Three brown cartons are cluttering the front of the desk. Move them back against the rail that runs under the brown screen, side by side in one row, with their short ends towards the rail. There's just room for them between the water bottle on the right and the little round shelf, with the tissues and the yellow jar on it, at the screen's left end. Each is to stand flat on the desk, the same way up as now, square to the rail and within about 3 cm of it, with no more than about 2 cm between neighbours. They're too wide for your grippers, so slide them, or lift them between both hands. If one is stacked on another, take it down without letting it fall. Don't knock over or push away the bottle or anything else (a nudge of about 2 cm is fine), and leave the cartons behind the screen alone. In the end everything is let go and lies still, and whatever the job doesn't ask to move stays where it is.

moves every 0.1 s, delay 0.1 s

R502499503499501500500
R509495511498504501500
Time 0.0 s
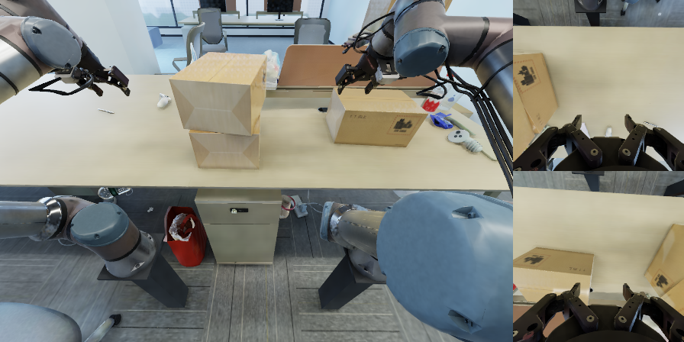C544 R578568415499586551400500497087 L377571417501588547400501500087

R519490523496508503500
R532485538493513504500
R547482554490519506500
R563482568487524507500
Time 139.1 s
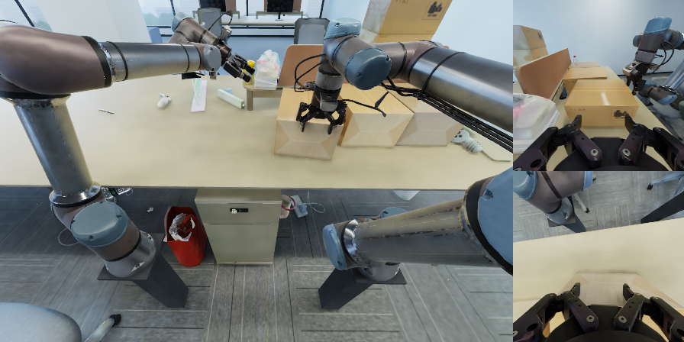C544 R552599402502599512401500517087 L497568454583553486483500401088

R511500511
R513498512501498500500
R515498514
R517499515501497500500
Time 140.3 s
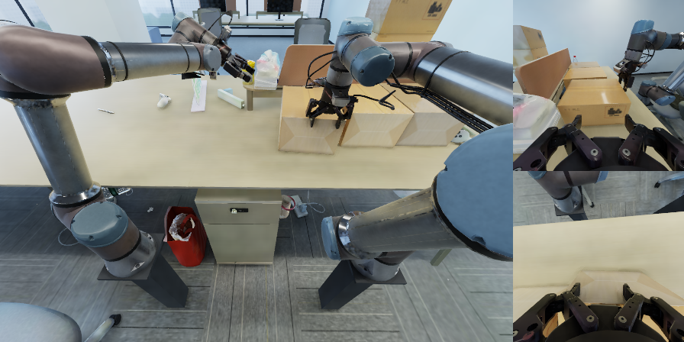C544 R563599411502599513401500510087 L497568454583553486483500401088

R517499518501496500500
R516499518501496500500
R516499518501496500500
R516499518501496500500
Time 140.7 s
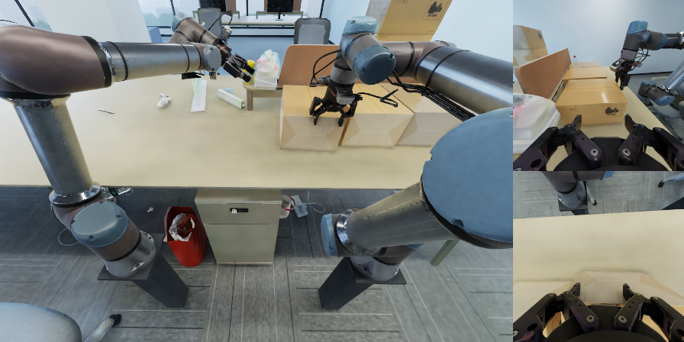C544 R566599415501599514400500507087 L497568454583553486483500401088

R515499518501497500500
R515499518501497500500
R514499517501497500500
R513499517501497500500
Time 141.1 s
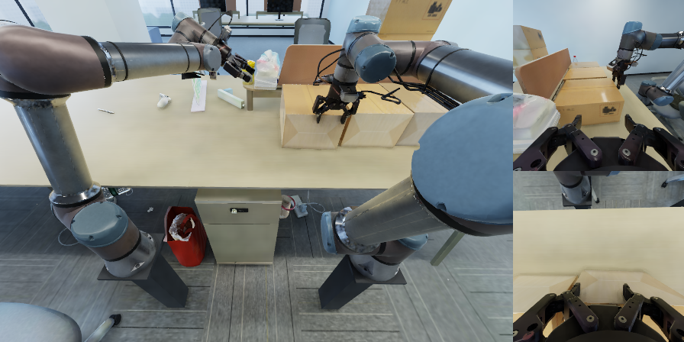C544 R570599419501599515400500504087 L497568454583553486483500401088

R511499515
R510499513
R507499510
R505499508
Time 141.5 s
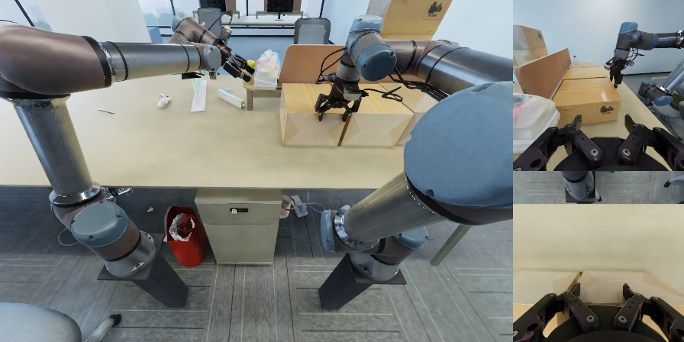C544 R572599422501599515400500502087 L497568454583554486483500401088

R503500502
R502500498
R501495493
R501491489
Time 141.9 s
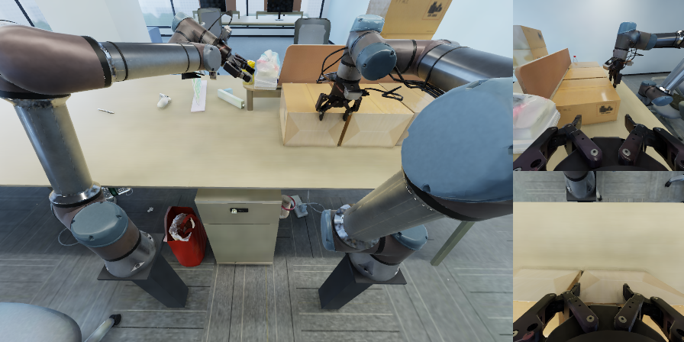C544 R573598423501599515400500502087 L497568454583553486483500401088

R500487485
R500485484
R500485486
R500482488
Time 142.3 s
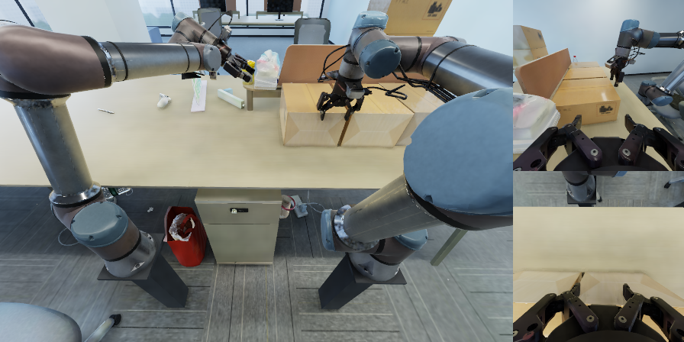C544 R573596419501599515400500502087 L497568454583553486483500401088

R501481489
R501479490
R501477491
R500477491
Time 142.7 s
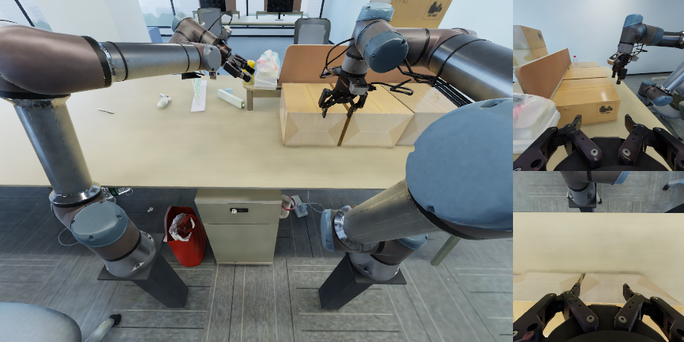C544 R573591416501599515400500502087 L497568454583553486483500401088

R500476492
R500476492
R500478492
R500477494
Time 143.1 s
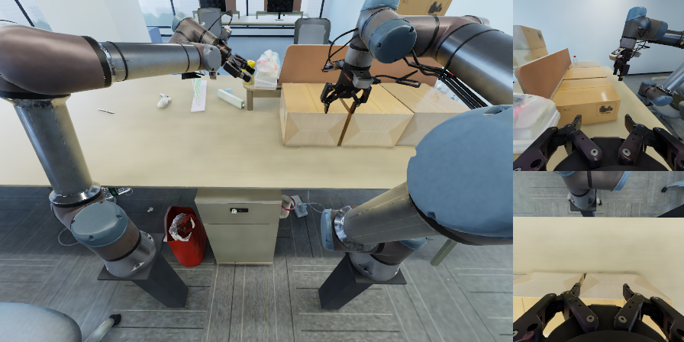C544 R573586414501599515400500502087 L497568454583553486483500401088

R500477495
R501476497
R501475498
R501475498
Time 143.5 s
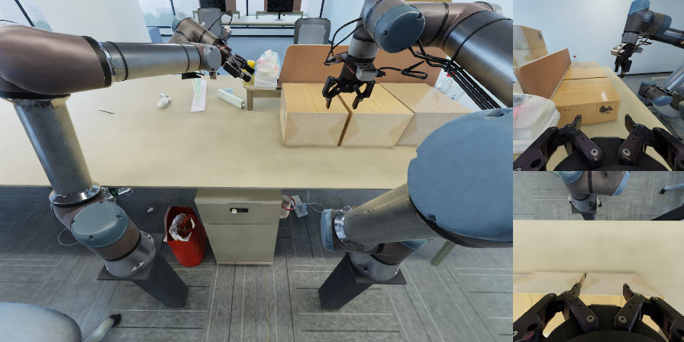C544 R573580413501599515400500502087 L497568454583553486483500401088

R500475499
R500475499
R500476499
R500482499
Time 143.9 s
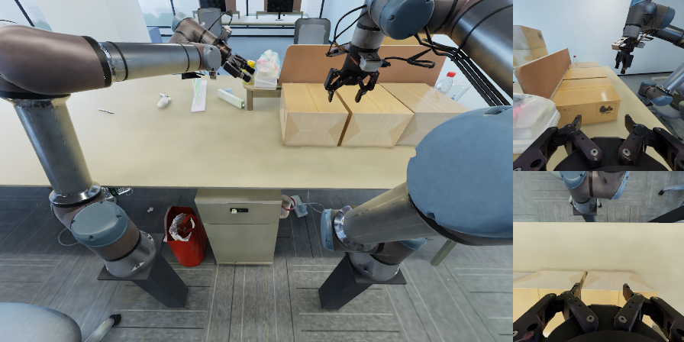C544 R573574413501599515400500502087 L497568454583553486483500401088

R500488499
R500493500
R500496500
hold
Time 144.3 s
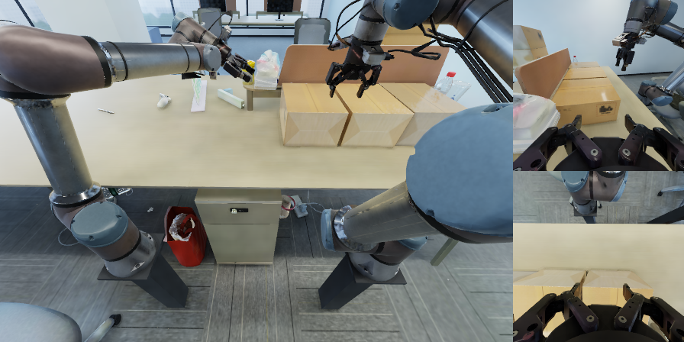C544 R573571413501599515400500502087 L497568454583553486483500401088

hold
hold
hold
hold
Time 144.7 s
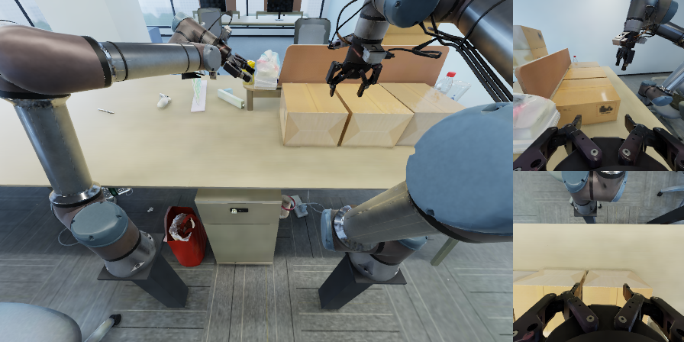C544 R573571413501599515400500502087 L497568454583553486483500401088

hold
hold
hold
hold
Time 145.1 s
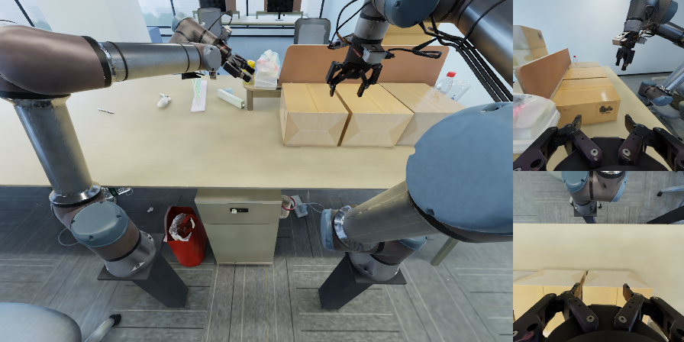C544 R573571413500599515400500502087 L497568454583553486483500401088

hold
hold
hold
hold
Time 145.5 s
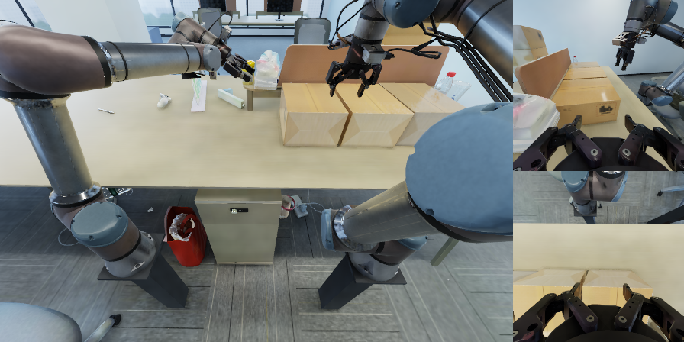C544 R573571413500599515400500502087 L497568454583553486483500401088

hold
hold
hold
hold
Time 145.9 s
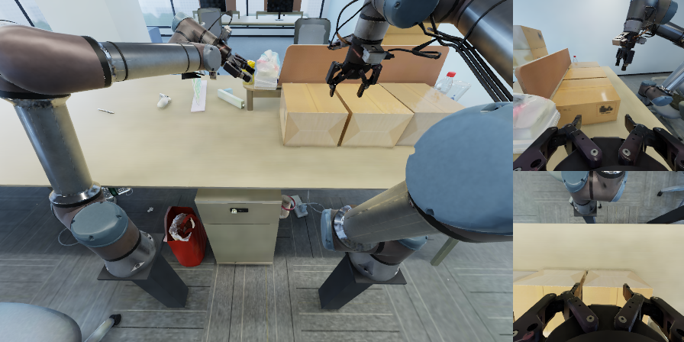C544 R573571413500599515400500502087 L497568454583553486483500401088

done
